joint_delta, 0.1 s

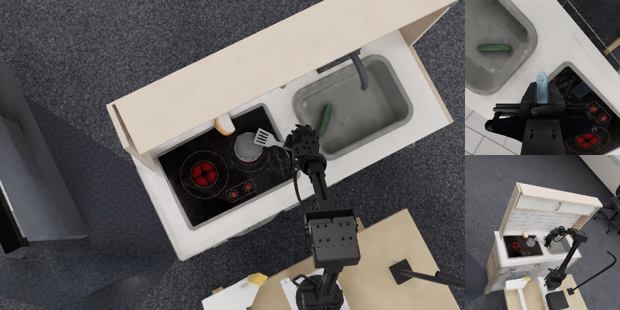R joints -18 21 27 3 40 -67, 294 -97 123, 3 -1 -100, -73 68 -3, 18. Camera 196 121 1498, 11 -6 -99, -40 -92 1

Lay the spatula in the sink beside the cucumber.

R440528453496530553493
